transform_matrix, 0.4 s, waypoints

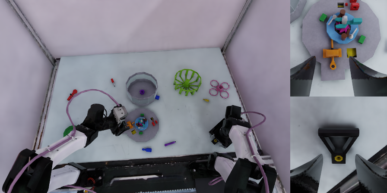R 138 -364 25, 14 -20 -97, -82 -57 -1, 51. L 242 92 80, 33 -79 -51, -92 -39 0, 55. Camera -91 5 923, 49 -2 -87, -7 -100 -1
right matrix: 0.550 -0.823 0.143 0.138 -0.799 -0.568 -0.197 -0.364 0.244 -0.006 -0.970 0.025; gripper: 0.051
left matrix: 0.197 -0.922 0.334 0.242 -0.468 -0.387 -0.794 0.092 0.862 0.000 -0.508 0.080; gripper: 0.055

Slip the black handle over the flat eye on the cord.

right matrix: 0.551 -0.823 0.137 0.138 -0.800 -0.568 -0.195 -0.364 0.239 -0.002 -0.971 0.023; gripper: 0.011
left gripper: 0.056
